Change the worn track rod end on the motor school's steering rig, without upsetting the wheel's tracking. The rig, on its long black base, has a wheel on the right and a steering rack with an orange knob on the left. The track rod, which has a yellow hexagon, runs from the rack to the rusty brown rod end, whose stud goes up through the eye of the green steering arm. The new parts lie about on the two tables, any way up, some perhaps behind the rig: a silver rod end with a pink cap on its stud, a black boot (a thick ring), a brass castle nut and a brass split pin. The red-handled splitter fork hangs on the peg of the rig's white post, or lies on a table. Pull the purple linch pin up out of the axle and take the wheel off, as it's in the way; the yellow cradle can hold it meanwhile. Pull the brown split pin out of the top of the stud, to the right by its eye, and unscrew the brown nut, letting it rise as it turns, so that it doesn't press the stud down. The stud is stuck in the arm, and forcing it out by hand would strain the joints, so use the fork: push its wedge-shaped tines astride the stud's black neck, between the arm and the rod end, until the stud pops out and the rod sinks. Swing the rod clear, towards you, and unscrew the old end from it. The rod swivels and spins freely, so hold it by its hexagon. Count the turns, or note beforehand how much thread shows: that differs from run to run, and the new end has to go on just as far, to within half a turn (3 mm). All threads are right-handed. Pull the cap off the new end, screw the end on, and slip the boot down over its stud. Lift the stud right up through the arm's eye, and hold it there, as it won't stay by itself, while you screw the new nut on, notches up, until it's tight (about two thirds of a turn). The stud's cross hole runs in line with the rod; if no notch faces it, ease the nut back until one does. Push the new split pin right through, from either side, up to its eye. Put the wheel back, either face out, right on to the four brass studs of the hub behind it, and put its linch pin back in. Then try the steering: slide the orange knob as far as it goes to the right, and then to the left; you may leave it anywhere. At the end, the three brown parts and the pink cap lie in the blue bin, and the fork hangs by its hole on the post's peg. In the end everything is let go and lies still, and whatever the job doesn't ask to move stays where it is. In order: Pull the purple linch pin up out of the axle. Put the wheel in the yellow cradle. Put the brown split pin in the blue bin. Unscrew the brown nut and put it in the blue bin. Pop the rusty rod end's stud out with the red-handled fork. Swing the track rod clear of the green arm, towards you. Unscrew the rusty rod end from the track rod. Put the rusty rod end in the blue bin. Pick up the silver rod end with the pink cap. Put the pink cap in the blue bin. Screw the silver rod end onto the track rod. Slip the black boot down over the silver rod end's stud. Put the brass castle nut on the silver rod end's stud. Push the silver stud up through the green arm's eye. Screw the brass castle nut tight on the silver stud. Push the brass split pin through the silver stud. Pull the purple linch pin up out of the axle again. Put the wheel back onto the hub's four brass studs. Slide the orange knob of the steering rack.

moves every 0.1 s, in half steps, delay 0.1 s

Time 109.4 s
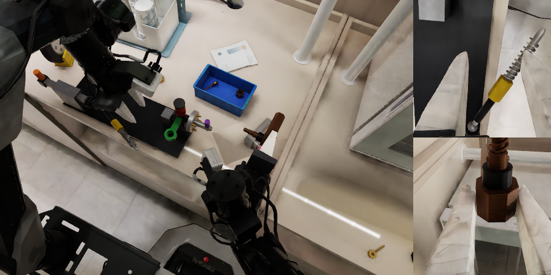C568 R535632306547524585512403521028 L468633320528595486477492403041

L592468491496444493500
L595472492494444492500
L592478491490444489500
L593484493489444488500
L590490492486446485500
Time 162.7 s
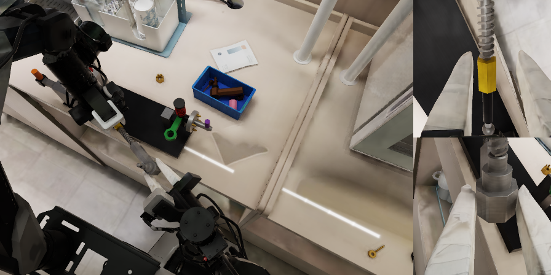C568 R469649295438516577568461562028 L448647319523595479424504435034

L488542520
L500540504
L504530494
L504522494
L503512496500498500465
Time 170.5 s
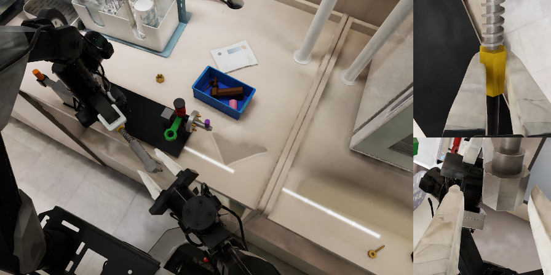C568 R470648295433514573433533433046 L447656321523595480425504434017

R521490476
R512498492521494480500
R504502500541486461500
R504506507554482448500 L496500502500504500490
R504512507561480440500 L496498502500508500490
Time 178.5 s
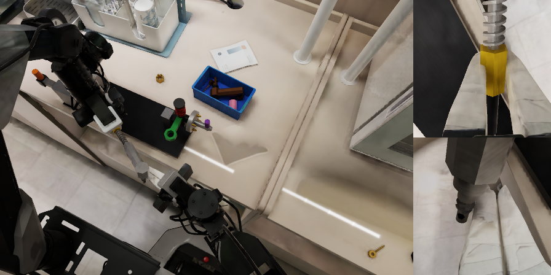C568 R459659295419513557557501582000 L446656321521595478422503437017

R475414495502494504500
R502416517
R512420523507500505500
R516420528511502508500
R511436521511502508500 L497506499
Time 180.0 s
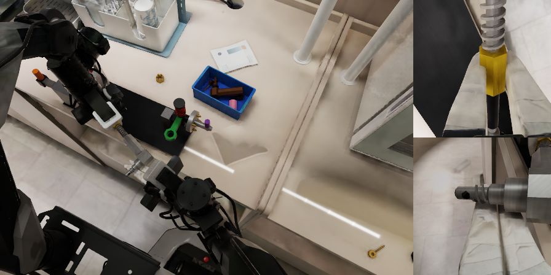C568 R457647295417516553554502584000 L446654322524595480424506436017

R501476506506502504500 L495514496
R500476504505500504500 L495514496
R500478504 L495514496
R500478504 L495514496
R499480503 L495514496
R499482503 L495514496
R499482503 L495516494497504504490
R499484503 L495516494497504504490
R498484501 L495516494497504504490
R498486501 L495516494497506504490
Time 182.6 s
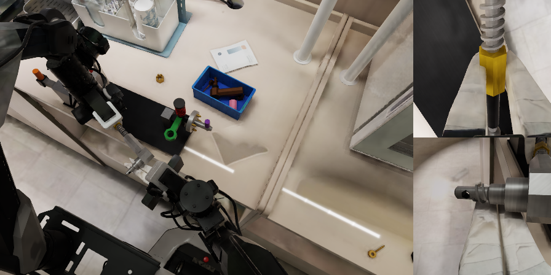C568 R457646296416509553554500584000 L447654322524595481424506435017

R504570494493502495500 L495516494497506504490
R507582487489502492500 L495516494496504505490
R522580473486500489500 L495516494496504505490
R536576457483500488500 L495514494497506504490
R540574446484498486500 L495514494497504504490
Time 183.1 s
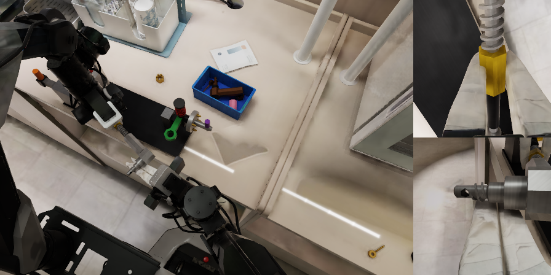C568 R460645295417504556556498583000 L447654322524595481424506435017

R536574439487498484500 L495514494497504504490
R523572448507498465540 L495514494497504504490
R512568458528500450540 L495514494497504504490
R508564471542502441538 L495514494496504505490
R514558488549508437519 L494514492496504505490
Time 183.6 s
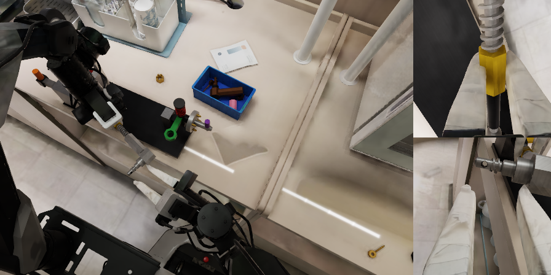C568 R465645288419507559552462576040 L447654322525595481424507435017

R521550496550510434508 L492514493496506505490
R522560495546510432500 L490514489496506506490
R512622476525504418500
R509658473517504410500 L503494501
R507654470516504409500 L501494502
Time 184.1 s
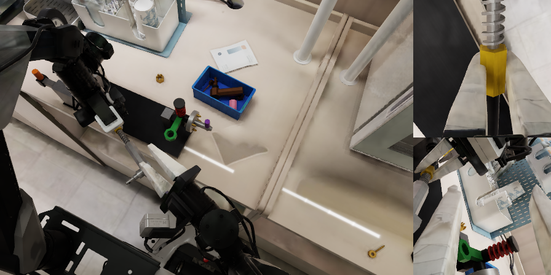C568 R471628294432495573529407521048 L446657321521595478422503438017

R506646468516504409500 L501494502
R503650467503500422500 L500496500
R501656466492498435500
R500662469477496451500
R495666469465494466500 L500496500
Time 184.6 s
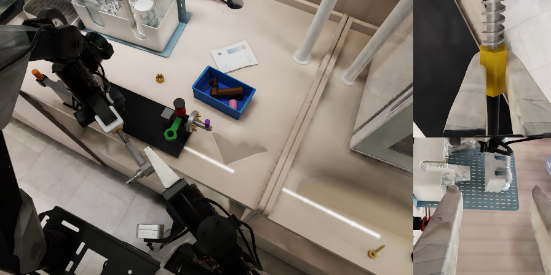C568 R474625294439495579492401488048 L446657321521595478422503438017

R494666470460494471500
R494666470462494470500
R494666470462494470500
R494666470460494471500
R495638478468496476500
R500588487478496484500
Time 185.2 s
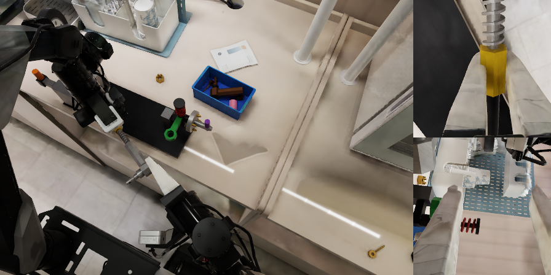C568 R473640291438510578483401499048 L446657321521595478422503438017

R501546493488498490500
R502522495495500496500
R501514497
R502508499
R500506500
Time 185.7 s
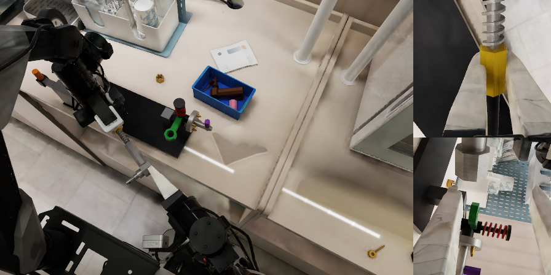C568 R473645290437515577480402503048 L446657321521595478422503438017

hold
hold
hold
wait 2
R495506503497502504500
R488514508495502507500
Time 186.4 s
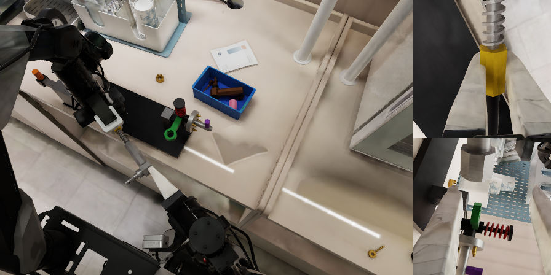C568 R473646290438516577480402504048 L446656321521595479422503438017

R480524513493504513500
R473526518493506517500
R471520522495504512500
R471510526
R479500524
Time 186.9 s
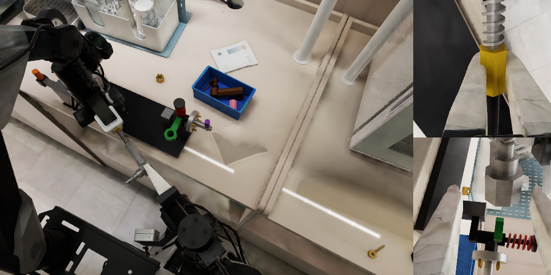C568 R467652294439515578488401510048 L446656321521595479422503438017

R483496520
R492498511501500502460
R498500505499500503460
R499498503499500503466
R500504500497500499473
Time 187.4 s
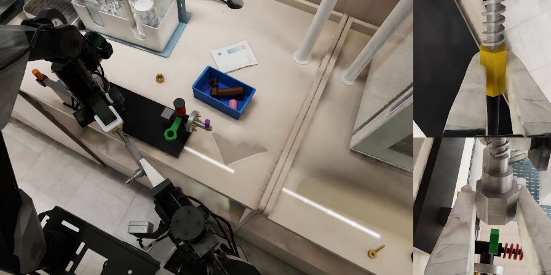C568 R465650296439513578490401508028 L446656321521595479422503438017

R500504500497500499473
R500504500497500499473
R500504500
R501504502
R500504500
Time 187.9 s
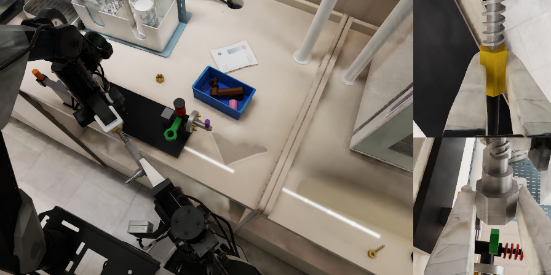C568 R465650296439514578489401509028 L446656321521595479422503438017

R500504500
R500504500
R500504500
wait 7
R504500503487502514490
R505498504472502525490
R502500504460506545490
R497504499451510558490
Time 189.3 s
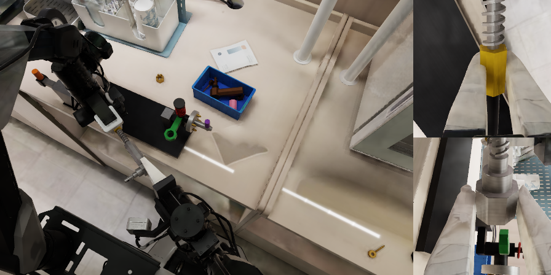C568 R465650297438516577509404527028 L446656321521595479422503438017

R500504500449512564490
R500504500449512564490
R497504499450512566490
R494502496450512566490
R496502497448512565490
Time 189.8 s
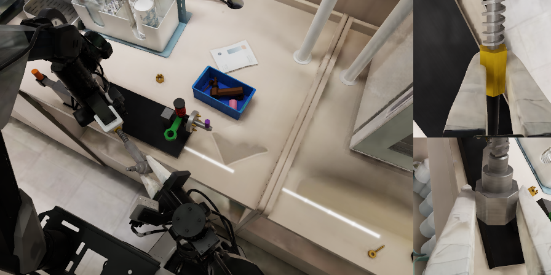C568 R465650297437514576561449560028 L446656321521595479422503438017

R499502498448512565490
R500500500449512564490
R500498500449514564490
R498498501449514564490
R498496501450514566490
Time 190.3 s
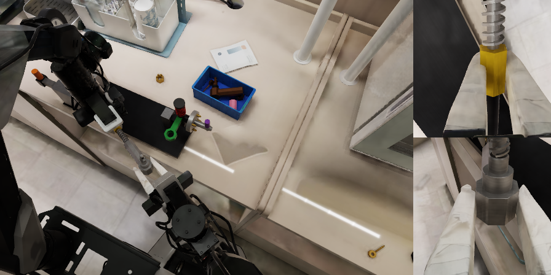C568 R464650297437513576577524559028 L446656321521595479422504437017

R498498501450512566490
R500498500450514566490
R501496502449514564490
R501492502449514564490
R500492500449512564490
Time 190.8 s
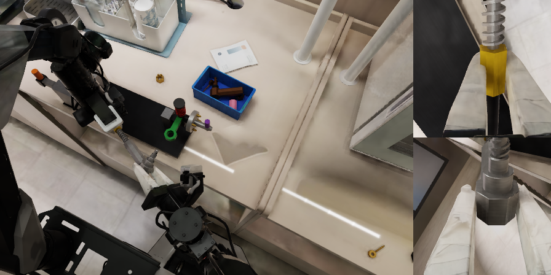C568 R464650297438512577547585525028 L446656321521595479422504437017

R501492502449514564490
R502492504450514566490
R502492504450514566490
R501494502449514564490
R502494504449514564490
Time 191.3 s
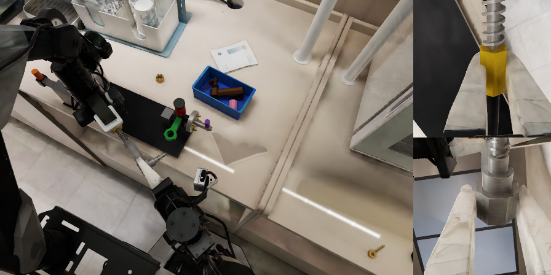C568 R464650297439511578489597477028 L446656321521595479422504437017

R504496503449514564490
R503498501449512564490
R505498504449512564490
R505496506448512565490
R504498503460510549490
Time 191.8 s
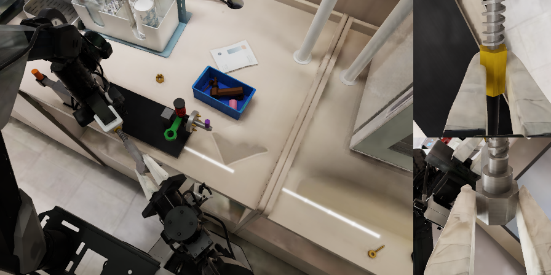C568 R464650297440513579436553444028 L446656321521595479422503437017

R503498501471506535490
R501498502485504519490
R501498502
hold
hold
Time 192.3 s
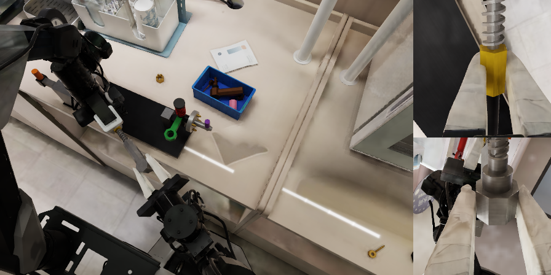C568 R464649297440513579428534440028 L446656321521595479422503437017

R502500499500500500519
R502500499500500500519
R500496500502500499517
R498484501
R498482501
R498486501
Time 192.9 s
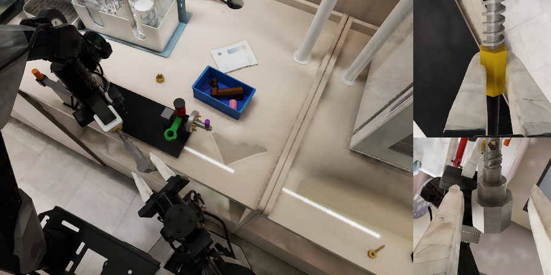C568 R464651297441515579428534439046 L446656321522595479422504437017

R500490500
R502496499
R503500496
R521498480
R540494464
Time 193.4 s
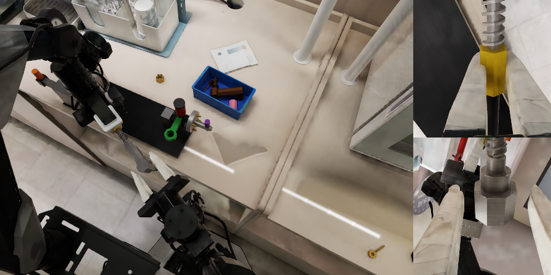C568 R465650296440514579428535440046 L446656321522595479422504437017

R536496468
R520498483
R508506494518490478500
R504510500539482453500
R506510508551478441500
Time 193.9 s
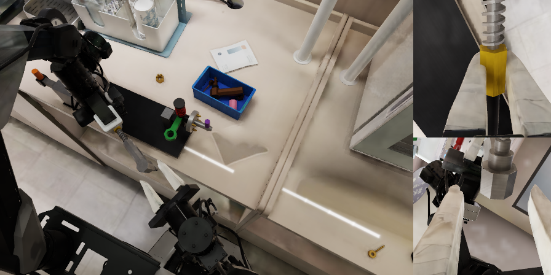C568 R470648292438512578439555443046 L446656321522595479422504437017

R506516508554478434500
R507512510556476433460
R506510508559476434460
R509510509562478437468
R510514506563478439488
